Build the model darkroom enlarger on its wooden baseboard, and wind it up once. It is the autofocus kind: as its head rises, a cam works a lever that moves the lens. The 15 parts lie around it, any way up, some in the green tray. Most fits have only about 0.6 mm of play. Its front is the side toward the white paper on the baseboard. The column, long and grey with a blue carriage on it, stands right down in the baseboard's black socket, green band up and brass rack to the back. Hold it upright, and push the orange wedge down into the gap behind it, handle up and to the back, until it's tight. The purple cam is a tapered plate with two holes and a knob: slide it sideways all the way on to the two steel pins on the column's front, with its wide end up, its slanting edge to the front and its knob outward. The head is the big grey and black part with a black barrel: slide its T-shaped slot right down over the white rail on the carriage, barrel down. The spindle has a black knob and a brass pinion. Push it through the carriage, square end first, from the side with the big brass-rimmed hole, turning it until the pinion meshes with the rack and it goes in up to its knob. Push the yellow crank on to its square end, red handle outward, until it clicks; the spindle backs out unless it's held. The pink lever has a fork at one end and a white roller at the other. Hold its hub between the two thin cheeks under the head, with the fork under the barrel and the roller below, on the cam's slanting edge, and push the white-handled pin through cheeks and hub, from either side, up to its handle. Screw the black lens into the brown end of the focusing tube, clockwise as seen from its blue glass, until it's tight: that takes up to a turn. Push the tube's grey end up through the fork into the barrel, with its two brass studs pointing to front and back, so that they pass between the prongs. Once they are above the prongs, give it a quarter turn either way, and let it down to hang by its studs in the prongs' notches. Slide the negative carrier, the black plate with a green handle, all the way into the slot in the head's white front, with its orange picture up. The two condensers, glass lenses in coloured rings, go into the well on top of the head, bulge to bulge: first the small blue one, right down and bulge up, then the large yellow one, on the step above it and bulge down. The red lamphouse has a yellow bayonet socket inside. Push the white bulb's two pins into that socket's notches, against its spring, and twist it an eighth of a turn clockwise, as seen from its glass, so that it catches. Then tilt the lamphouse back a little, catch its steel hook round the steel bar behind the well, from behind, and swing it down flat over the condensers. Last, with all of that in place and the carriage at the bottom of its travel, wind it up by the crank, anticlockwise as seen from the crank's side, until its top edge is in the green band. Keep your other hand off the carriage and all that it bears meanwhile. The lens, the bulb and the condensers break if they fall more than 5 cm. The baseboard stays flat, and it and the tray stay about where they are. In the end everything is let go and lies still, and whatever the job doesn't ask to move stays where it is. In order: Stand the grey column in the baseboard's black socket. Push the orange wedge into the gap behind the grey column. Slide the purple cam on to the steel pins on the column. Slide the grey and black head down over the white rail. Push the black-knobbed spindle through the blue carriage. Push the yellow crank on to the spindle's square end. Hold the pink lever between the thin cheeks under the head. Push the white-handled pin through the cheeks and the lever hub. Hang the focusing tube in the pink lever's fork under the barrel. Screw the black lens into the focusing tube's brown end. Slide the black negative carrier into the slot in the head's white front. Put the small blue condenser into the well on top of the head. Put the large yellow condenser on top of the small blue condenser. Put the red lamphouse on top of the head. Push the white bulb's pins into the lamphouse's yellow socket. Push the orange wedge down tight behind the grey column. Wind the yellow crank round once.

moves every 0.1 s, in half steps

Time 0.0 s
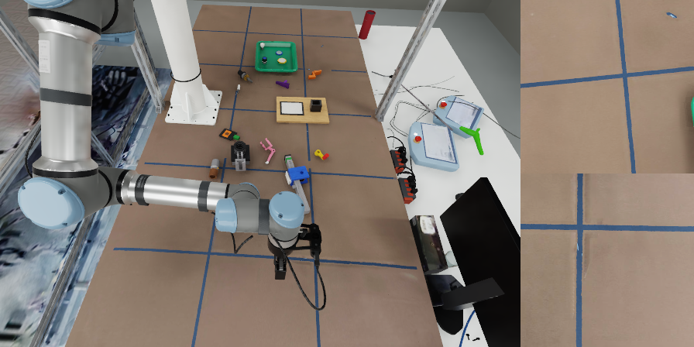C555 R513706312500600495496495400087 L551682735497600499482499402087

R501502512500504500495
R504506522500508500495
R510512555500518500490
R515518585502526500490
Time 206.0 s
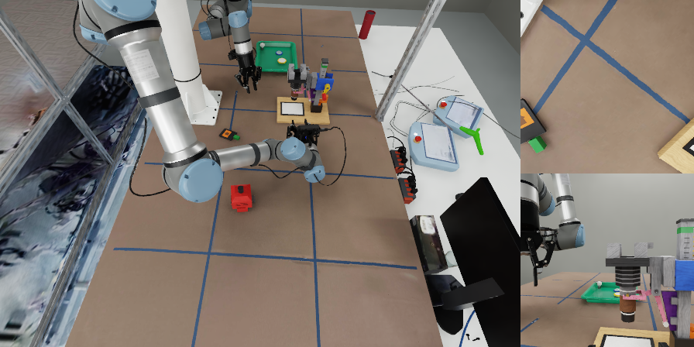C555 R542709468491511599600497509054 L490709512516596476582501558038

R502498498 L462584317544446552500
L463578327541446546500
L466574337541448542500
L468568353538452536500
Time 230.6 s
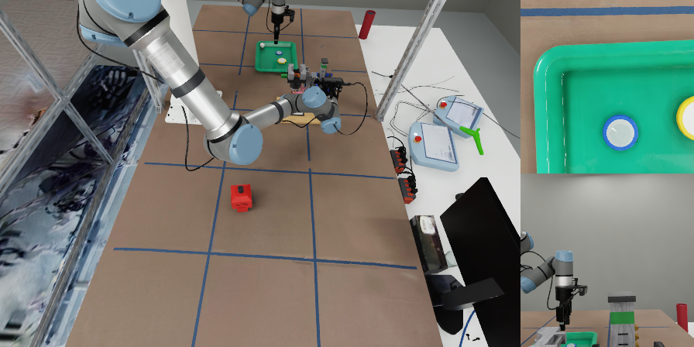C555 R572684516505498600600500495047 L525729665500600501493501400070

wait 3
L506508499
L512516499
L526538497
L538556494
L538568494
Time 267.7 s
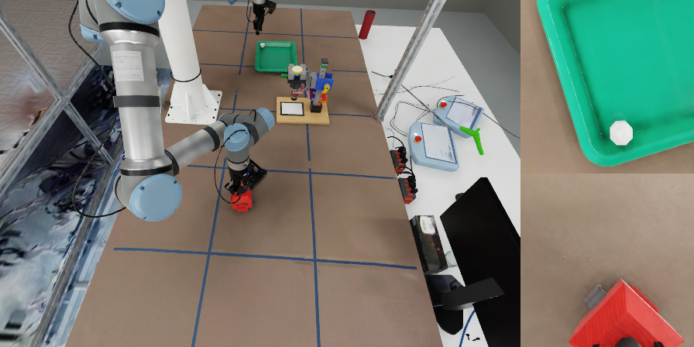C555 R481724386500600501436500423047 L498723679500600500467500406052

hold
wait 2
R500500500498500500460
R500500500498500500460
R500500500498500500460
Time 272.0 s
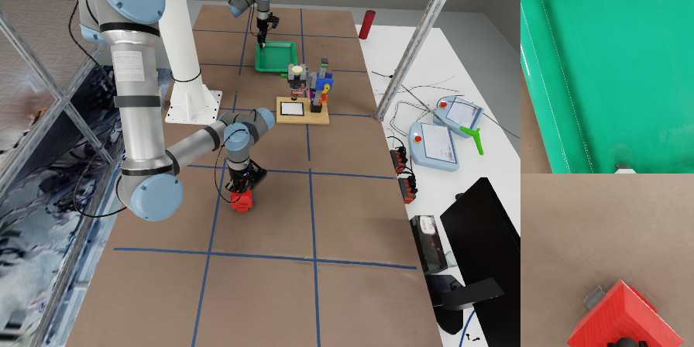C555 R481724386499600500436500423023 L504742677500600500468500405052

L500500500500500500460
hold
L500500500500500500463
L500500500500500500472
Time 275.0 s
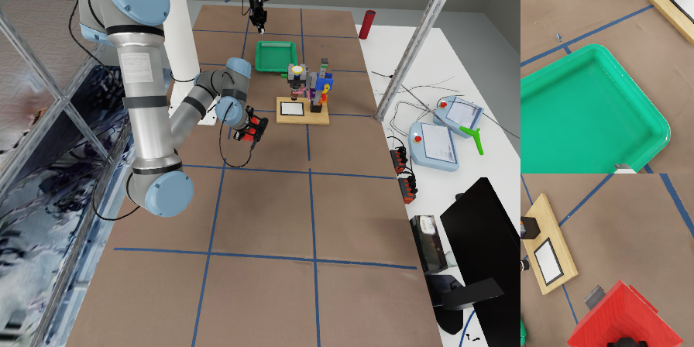C555 R487693447515578561460561431023 L502701644523590463435486425028

R513390732574474474490 L470322318444558450490
R511388732574474474490 L468320318444558450490
R509386730574474474490 L465318321444558450490
R509384728574476474490 L463318323444558450490
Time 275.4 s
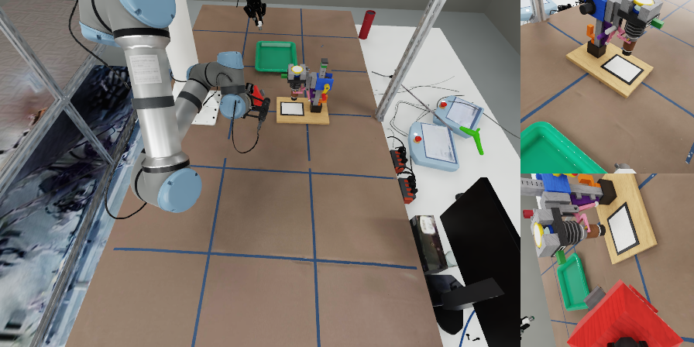C555 R489681475514554583475583450023 L498680622528573437416487447028

R506382727574476474490 L461316323444558450490
R506380725576476474490 L457316326444558450490
R506380723576474474490 L455316330444556450490
R504378721576474474490 L452318334444556452490
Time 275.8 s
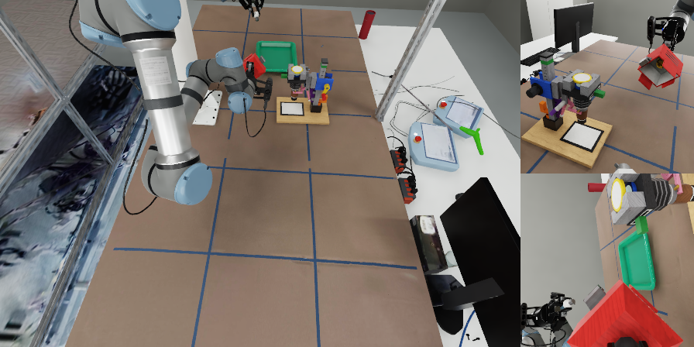C555 R490667502509525596489597476023 L494659600523550417404496471028

R503378717576474474490 L454334350451550455490
R501378713576474474490 L457352366456546461490
R501388691570476476490 L466386389467536469490
R498398669562478477490 L476416406473528477490
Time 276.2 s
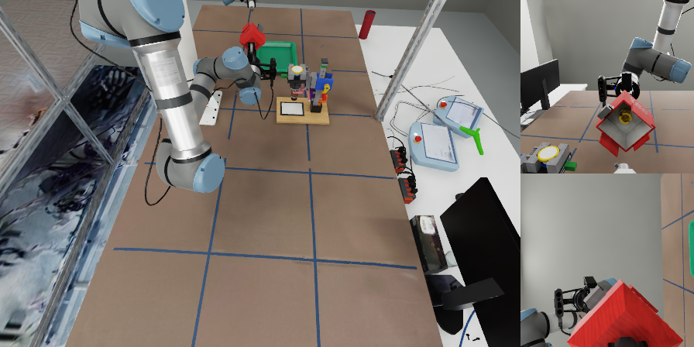C555 R491653527500494600501600506023 L489641583513530406401509490028

R498420631548484483490 L486450423482518484490
R497440599537488486490 L493478432489510491490
R499460563523492491490 L498496440495506494490
R498476538515496494490 L502508443
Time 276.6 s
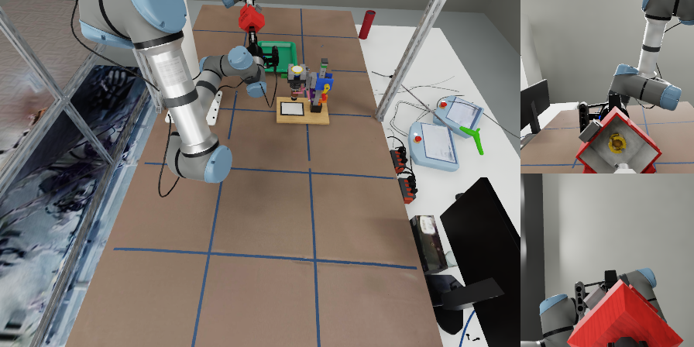C555 R491645540493478597506597523023 L487636575508524403401513495028

R498486520508498497490 L503510453
R499492510 L504510463
R499496506 L503508475
R500496504 L502506486
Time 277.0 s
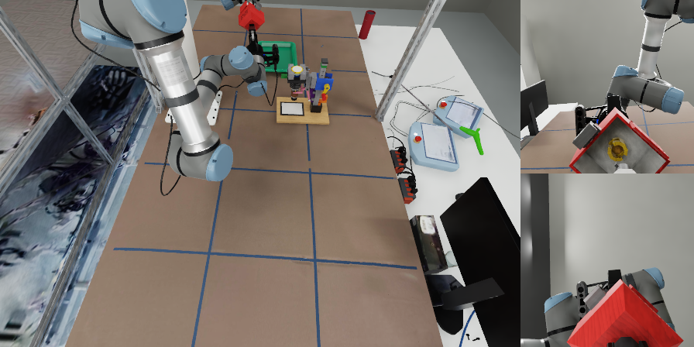C555 R491644542492475597507597525023 L488637570508524403401514495028

L501504492
L502504496
hold
hold
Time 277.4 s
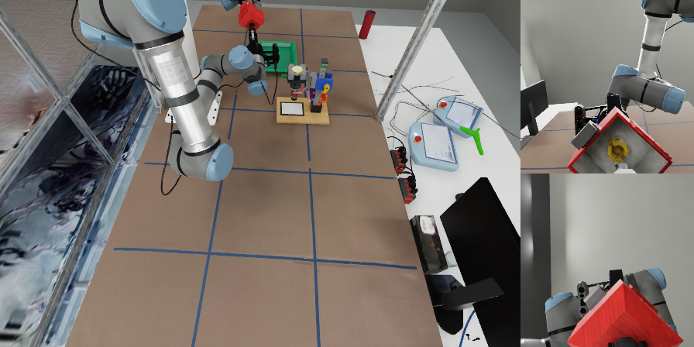C555 R491644542492475597507596525023 L488637569508524403401514495028

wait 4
L500498498498498500490
L501498494
L500500486
L502502480
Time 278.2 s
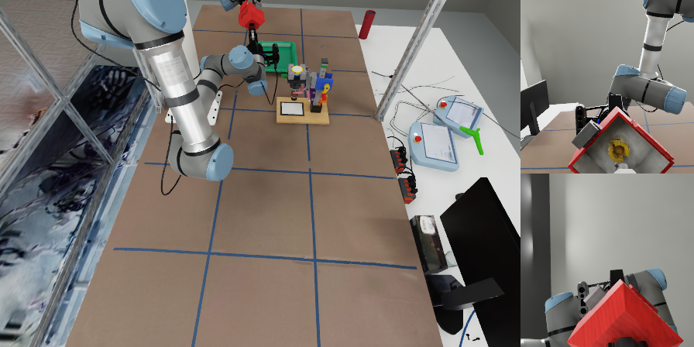C555 R491644542492475597507596525023 L488638569509524403401514495028

L503506468
L503510457
L505512451
L504514447
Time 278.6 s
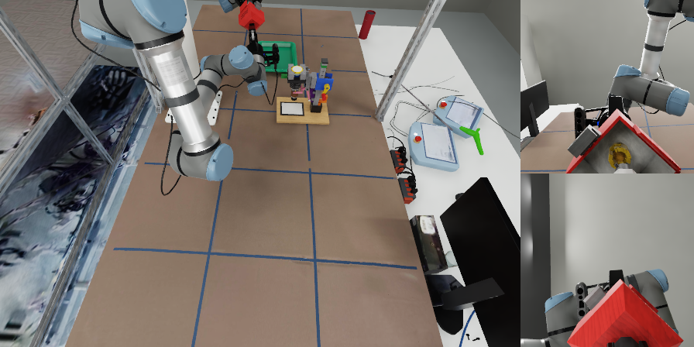C555 R491644542492475597507597525023 L488639564509524403401514494028

L503512455
L504510461
L501506474
L502504484
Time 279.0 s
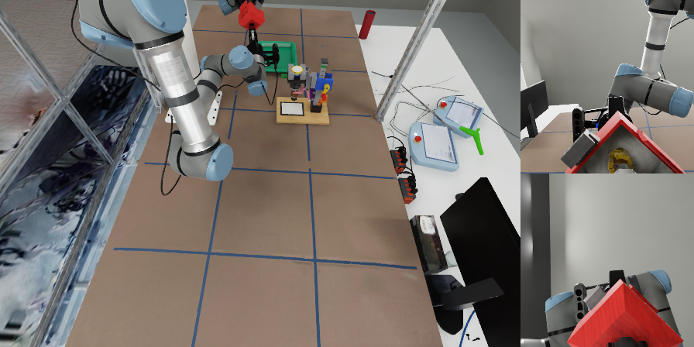C555 R491644542492475597507596525023 L489640560509524403401514494028

L501502492
L500500496
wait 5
L500500498
L502500496
L501502494
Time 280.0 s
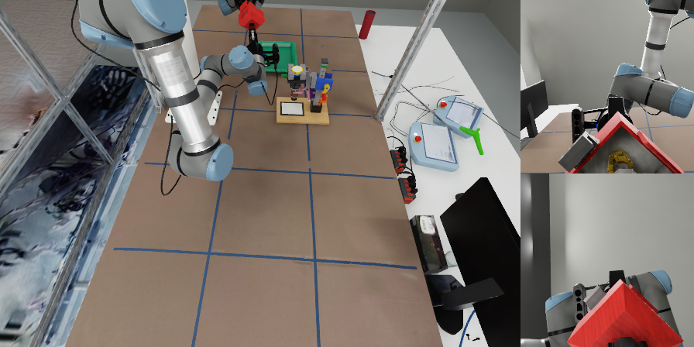C555 R491644542492475597507596525023 L489640559509523403401514494028

L501502494
L501504494
L502504496
L503506494
L503506490
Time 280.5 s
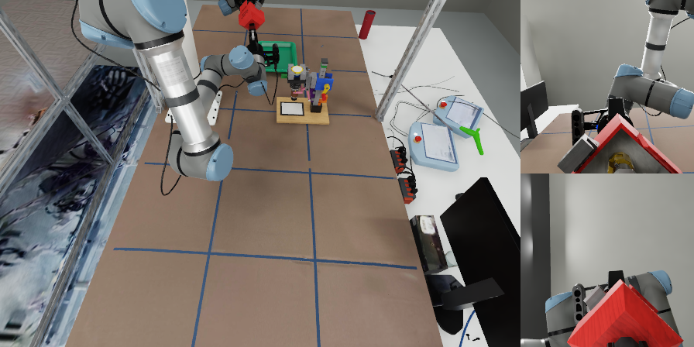C555 R491644542493475597507597525023 L489640558509523403401514494028

L503508488
L502508486
L502510486
R496498502 L503510488
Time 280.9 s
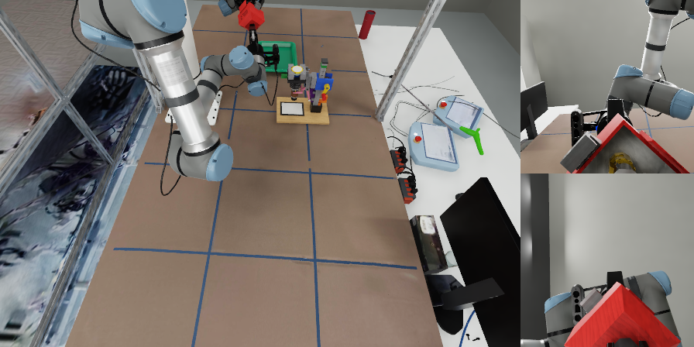C555 R491644542493476597507597525023 L489640557509523403401514494029

R496498502 L503508488
R496498502 L503508490
R496496504 L503506490
R496496504 L503506492
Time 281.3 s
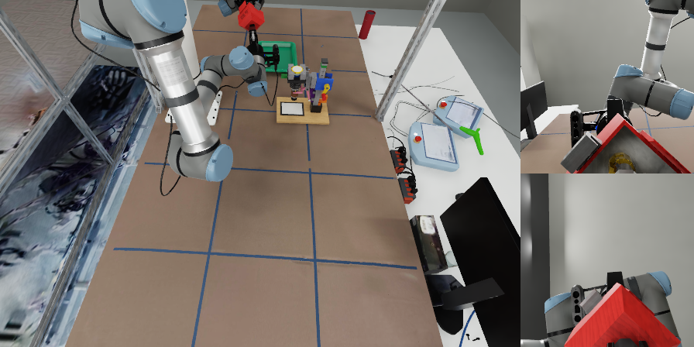C555 R491644541493476597507597525023 L489640556509523403401514495029

R496496504 L503506494
R494496505 L503506494
R495496507 L504506496
R495496507 L504506496
R495498507 L502506496
R495496507 L502506496
R495496507 L502506496
R495496507 L502506496
R495496507 L502506496
R495496507 L502504496
R495496507 L502504496
R495496507 L502504496
R495496507 L502504498
R495496507 L502504500
R495496507 L502502504
R495496507 L501502508
R495496507 L501500512
R496496504 L500500514
L500498514
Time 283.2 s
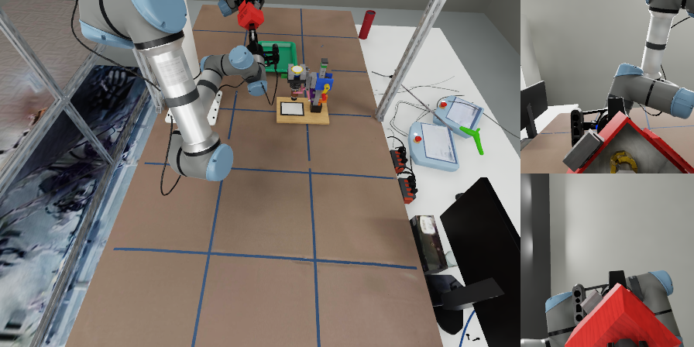C555 R491644542492475597507596525023 L489640557509523403401514494028

L501498512
L501498510
L501498506
L500500504
